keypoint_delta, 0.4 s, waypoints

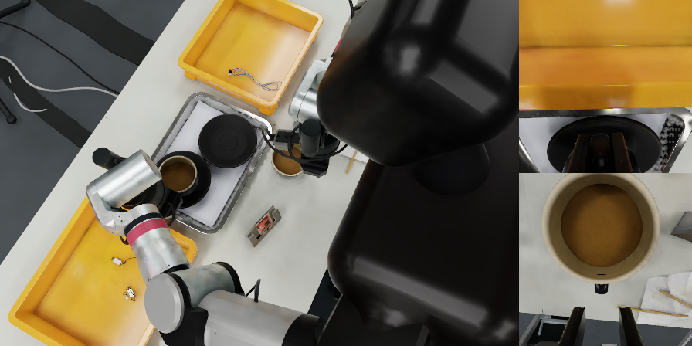R 141 862 318, 10 99 -3, 31 0 95, 31. L -233 898 228, 6 99 11, -88 0 47, 18. Camera 959, 0 95 31, 100 0 0

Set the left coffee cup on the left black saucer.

R501500500498500496501500505 L500507502514500494483500510
